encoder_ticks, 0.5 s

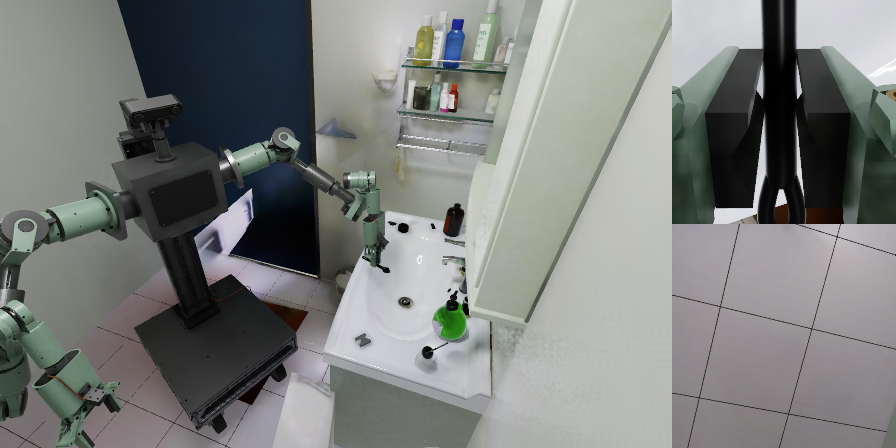R joints 128 -60 -71 -118 46 142 -15, 507 -447 103, 29 3 -96, 63 -76 16, 75. L joints 41 60 -70 -104 -56 124 -54, 570 456 89, 11 1 -99, 4 -100 -1, 11. Torso joints 507. Base. Camera 1149 -346 927, -58 59 -56, 71 70 0
3510,1366,1238,708,2572,3662,1874,75,2519,2733,1252,869,1415,3455,1438,11,507,0,0,2048

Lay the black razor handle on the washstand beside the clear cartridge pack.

3510,1366,1238,708,2572,3662,1874,75,2398,2809,1379,1001,1384,3373,1780,0,507,0,0,2048
